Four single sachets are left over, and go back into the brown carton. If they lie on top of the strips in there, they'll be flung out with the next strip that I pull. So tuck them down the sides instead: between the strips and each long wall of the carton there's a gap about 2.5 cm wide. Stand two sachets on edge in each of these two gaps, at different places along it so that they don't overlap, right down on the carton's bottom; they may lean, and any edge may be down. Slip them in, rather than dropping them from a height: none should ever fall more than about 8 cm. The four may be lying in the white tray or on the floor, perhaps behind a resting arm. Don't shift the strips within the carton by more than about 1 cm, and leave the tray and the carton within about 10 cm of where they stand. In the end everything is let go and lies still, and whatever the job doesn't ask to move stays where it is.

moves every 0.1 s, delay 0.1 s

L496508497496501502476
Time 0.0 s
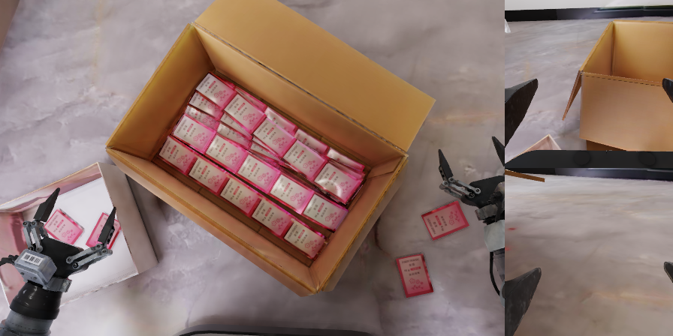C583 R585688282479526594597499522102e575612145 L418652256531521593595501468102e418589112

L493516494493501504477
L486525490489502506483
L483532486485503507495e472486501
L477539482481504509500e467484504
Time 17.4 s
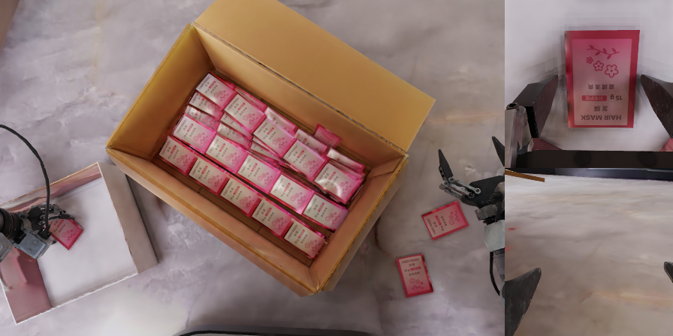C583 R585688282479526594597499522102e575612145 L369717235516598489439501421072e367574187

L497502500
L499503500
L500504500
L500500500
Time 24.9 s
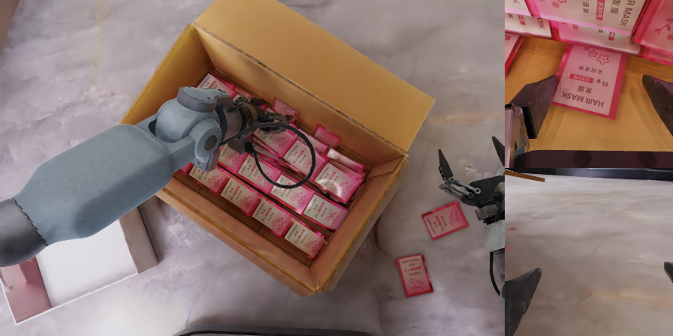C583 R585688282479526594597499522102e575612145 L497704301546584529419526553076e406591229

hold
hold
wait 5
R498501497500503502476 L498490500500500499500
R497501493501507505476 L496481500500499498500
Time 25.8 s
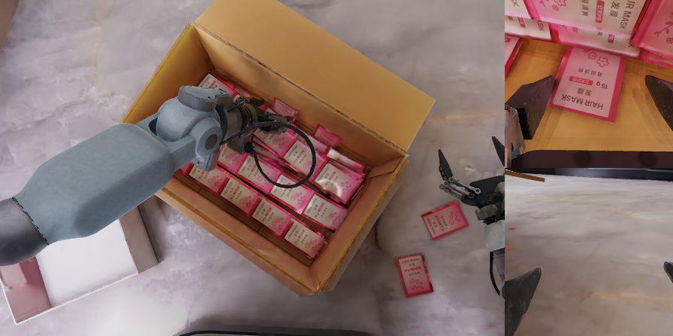C583 R586688282480526595598499521096e573612144 L497703300546584528420526553078e404590229

R495503487501511509483 L491471501499496494500
R496503484501513512500 L490465500497494490500
R499504480499515516500e485495481 L486465499495491485500
R503506477497517519500e490492478 L485467496494490482500
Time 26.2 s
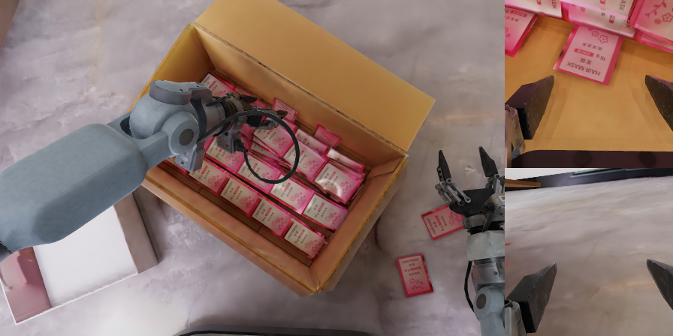C583 R585689277492523597599514505079e567612140 L493693301553580529419537546078e396587226

R502509476494515520500 L482471495493488480500
R501511477493514521500 L481472496493486479500
R505510480491515519500 L481475496494486479500
R506513480489516518500e503489481 L481476496494486479500
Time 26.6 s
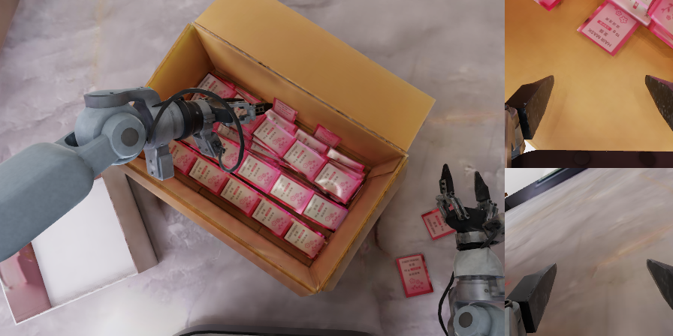C583 R587694266508534594587544477079e562609131 L486679299571563533429566525078e384585215

R504513482486515516500e512488483 L481476496494485479500
R498517481483511514500 L480475496494485479500
R497513484483510509500 L480475495494485479500
R501512486482510505500e510496496 L480474496495485479500
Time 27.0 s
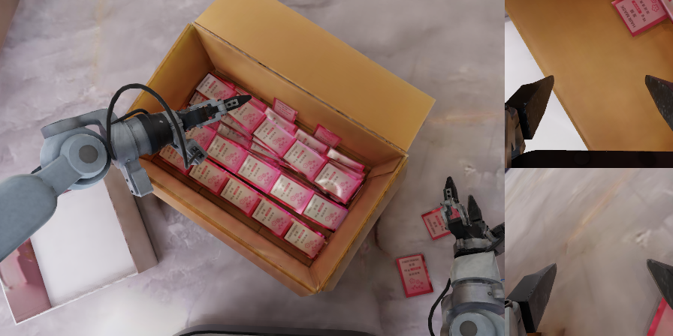C583 R588702259516555582571551452079e562606126 L480669298578545543448585506078e378584205

R501507488483509502500e516497500 L480475496496485479500
R496504489484507499500 L480475495496485480500
R492503488485508498500 L480477494496484480500
R492500490486509497500e502506510 L480476494496484479500e496503471
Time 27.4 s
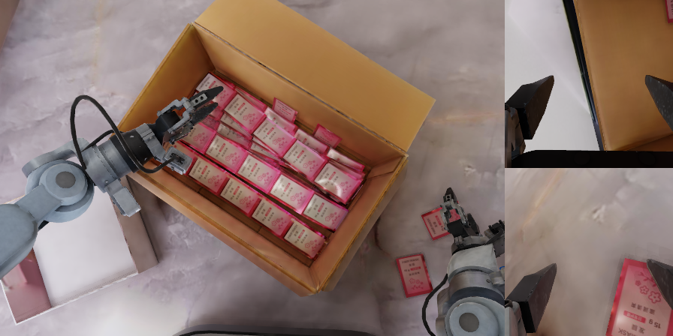C583 R590707250528576559561534428079e563606127 L470657298577521561481598490078e374583194

R491499490487511496500e506507513 L480479492496485479500
R490499490487511495500 L479480492496484480500
R488503489488511496500 L479483492497483481500
R489506490488511496500e495513524 L480483490497484480500
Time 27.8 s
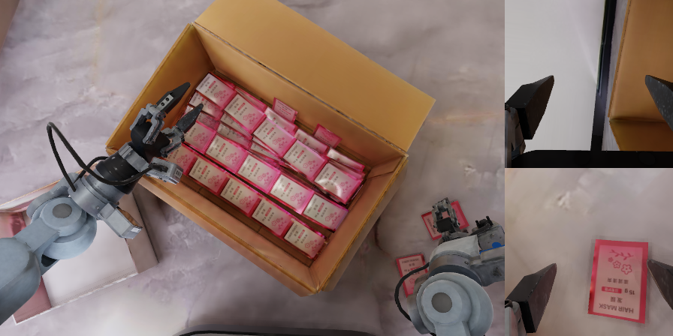C583 R587707244541583537548514414079e562610133 L462648295564504577514598484078e373585184

R493513491490509496500e506512526 L479486489497484480500
R496517496492506496500 L479487489497483480500
R499521496495504498500 L480490488497483480500
R500521499498503499500e513505518 L480491488498483480500
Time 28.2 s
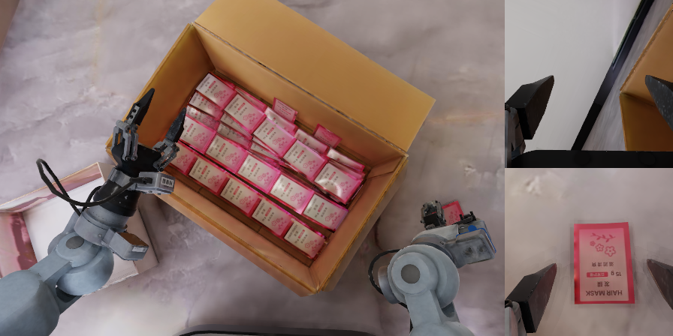C583 R586712241548585522540502408079e561614141 L454643292545493589542589486078e375587176

R501513498e523501513 L478492488498483480500e513513473
R502504501 L478493487497483480500e514513472
L476493487497482480500
L477493487498482481500
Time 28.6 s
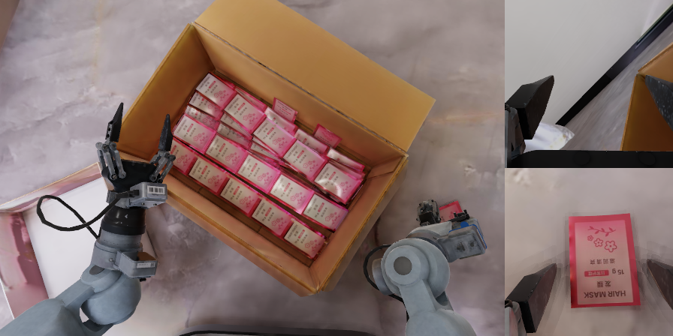C583 R586717241549584520538500407079e566615145 L445641288519487597569572496078e380593167

Re519498506 L477494486498482481500
Re522497507 L476495486498482481500
L476494485498481481500
R498500500 L476494485498481481500
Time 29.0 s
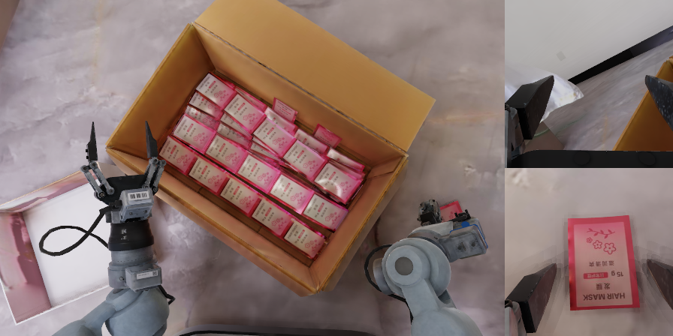C583 R586717241550584520537500407079e570614147 L434639283489490599585551515078e386597158

L476494485498481481500
Re512498504 L475495485498481482500e527511472
Re514498505 L475495485499481482500e532512469
R500499502 L473497483498480481500
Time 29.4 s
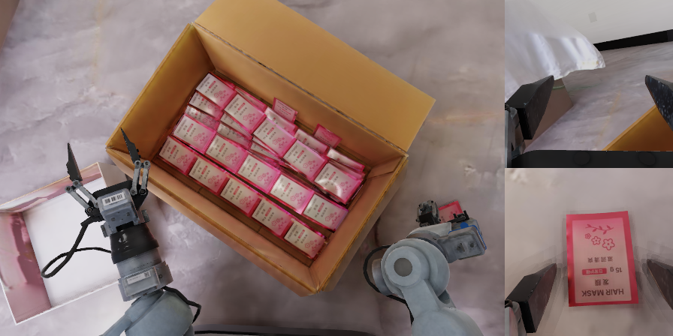C583 R587717240550584520537500407079e572614147 L424638276458503591588524540078e396602149

R498500501 L473495484498481483500
L476494485499482484500e534508477
L479495487499485487500e538508476
Re508499503 L481497487498486488500
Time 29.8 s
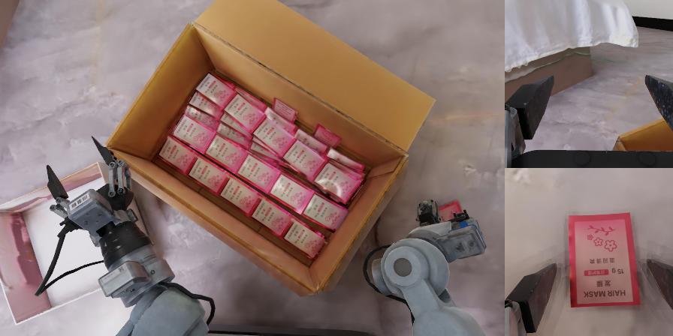C583 R586717241549584520538500407079e574613148 L415638270439517578579506561078e408606141

Re509498504 L483497490498489491500
L487496493500492493500
L491498496500495497500e515501492
L496499497e512501493
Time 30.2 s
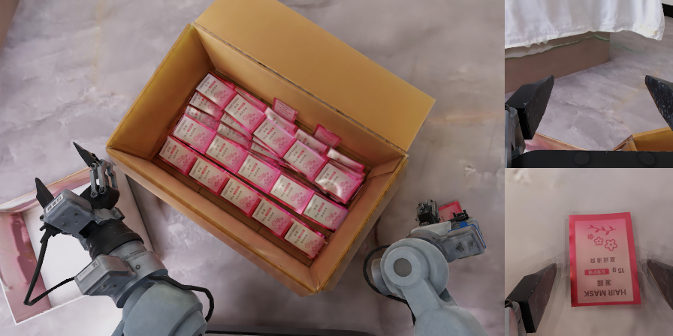C583 R586717241549585520538500407079e576613149 L411637268433525570573499569078e415607138

L498500497
L497499498
L497499499
L497499499
L497500499
L498499499
L498499499
L498500499
L498500499
L498499499
L498499499
L498500499
L498500499
L498499499
L498499499
L498500499
L498500499
L498499499
L498499499
L498500499
L498500499
L498499499
L498499499
R500502499500500500492 L498500499
R499504499500500500492 L498500499
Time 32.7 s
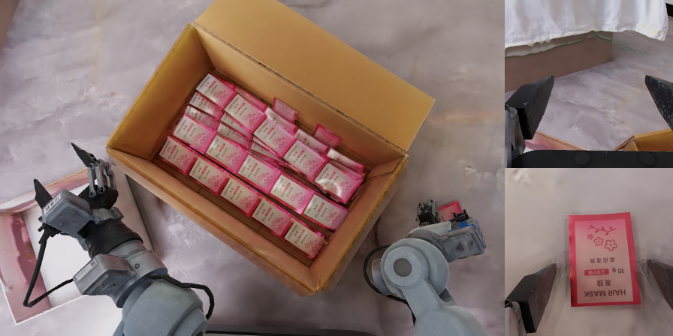C583 R586717241549584520538500407078e576613149 L410637268433526570572499570078e417608136

R499505499500500500494 L498499499
R498505500 L498499499
R498504500 L498500499
R499504500 L498500499
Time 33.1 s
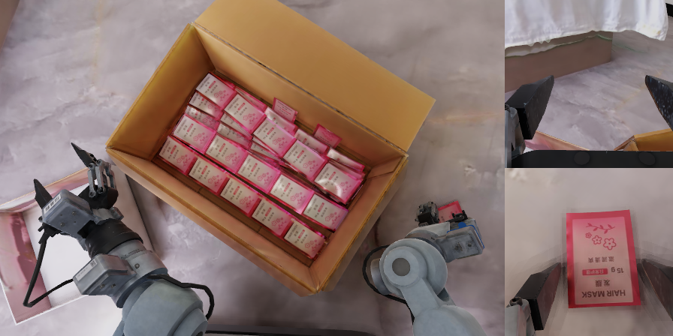C583 R586718240550584520537500407071e576613150 L410637268433526570572499570078e417608136

R499504500e505500505 L498499499
R499504500e505500505 L498499499
R500500500 L498500499
R500500500 L498500499
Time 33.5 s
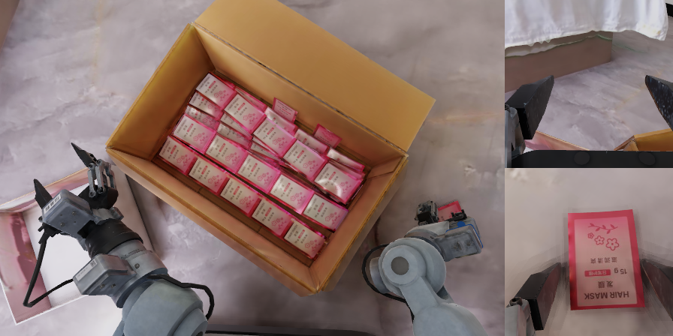C583 R586719241550584521537501407072e577613151 L410637268433526570572499570078e417608136

L498499499
L498499499
L498500499
R500500500500500500483 L498500499
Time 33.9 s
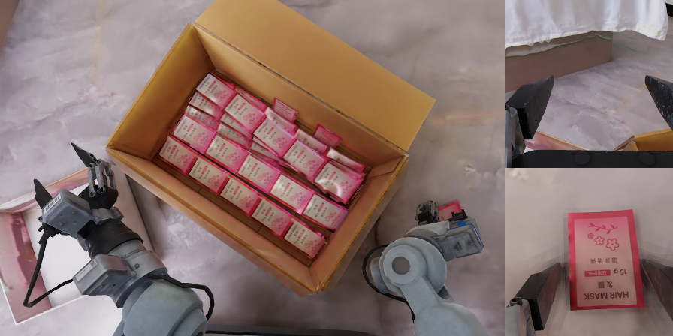C583 R586719241550584520537500407071e577613151 L410637268433526570572499570078e417608136

R500500500500500500483 L498499499
R499500500500500500487 L498499499
L498500499
L498500499
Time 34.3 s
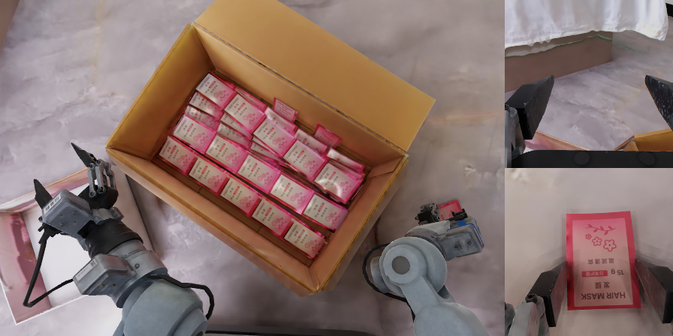C583 R586718241550584520537500407059e577613151 L410637268433526570572499570078e417608136

L498499499
R499501499500500500506 L498499499
L498500499
L498500499
L498499499
L498499499
L498500499
L498500499
L498499499
L498499499
L498500499
L498500499
L498499499
L498499499
L498500499
L498500499
L498499499
L498499499
L498500499
L498500499
L498499499
L498499499
R498491499 L498500499
R497482500 L498500499
R492467504501499503500 L498499499
R488457507502498504500 L498499499
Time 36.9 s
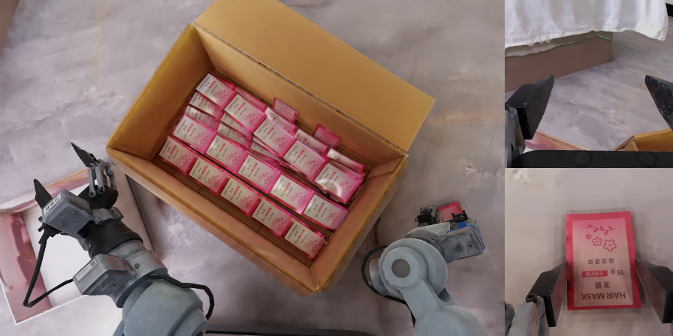C583 R584713240548585520538500407059e579612149 L410637268433526570572499570078e417608136

R479447510503497506500 L498500499
R470442511503495508500 L498500499
R466439513504494510500e496495484 L498499499
R465440513505494511500e490498484 L498499499
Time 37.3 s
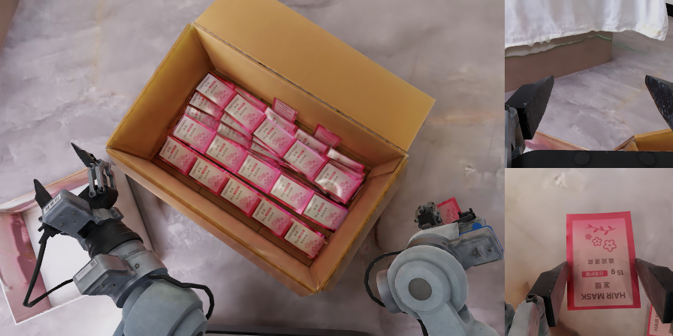C583 R575695243539589524543505410059e582609145 L410637268433526570572499570078e417608136

R464441512506494511500 L498500499
R465440513507492511500 L498500499
R463441514509490512500 L498499499
R463441514510490512500e499495489 L498499499
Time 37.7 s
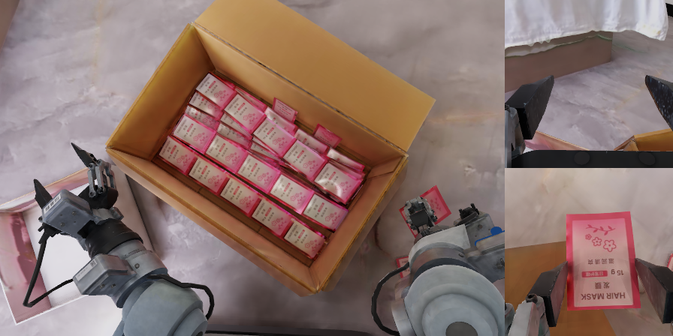C583 R559672247521592534550519416059e580608140 L410637268433526570572499570078e417608136

R458448514509489513500e495499493 L498500499
R454453514509489514500 L498500499
R450465514506488514500 L498499499
R444474514503487514500 L498499499
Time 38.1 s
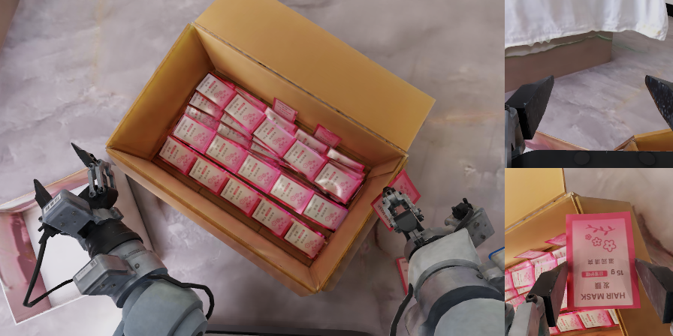C583 R540654252496589545557539428059e580608139 L410637268433526570572499570078e417608136

R439485514501487514500 L498500499
R436493512499487514500 L498500499
R436502509497486514500e499512536 L498499499
R436506508497485514500e504509539 L498499499
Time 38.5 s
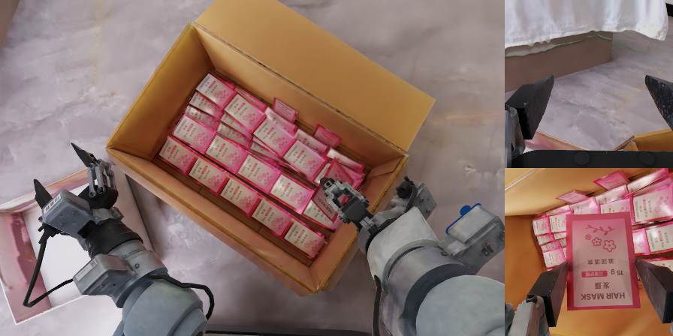C583 R509649256464585539560553440059e575613150 L410637268433526570572499570078e417608136

R439509505495484512500 L498500499
R437508501494484511500 L498500499
R439503502492484510500e495507555 L498499499
R442500501491484508500e499503565 L498499499
